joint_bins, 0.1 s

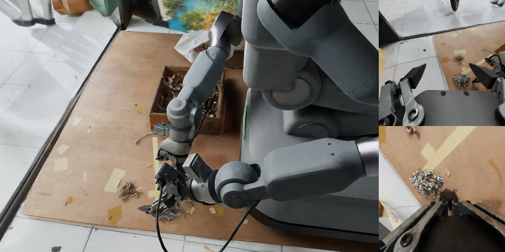R joints -43 83 -46 72 118 -4 50, 243 174 15, 0 38 -93, -37 -86 -35, 2. L joints 118 -61 -49 -115 -24 9 18, 295 331 225, 77 -22 -60, -27 -96 0, 101. Camera 106 851 1024, 10 -70 -71, -99 -14 0

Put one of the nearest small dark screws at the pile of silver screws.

128 128 128 128 128 128 128 44 128 128 128 128 128 128 128 255
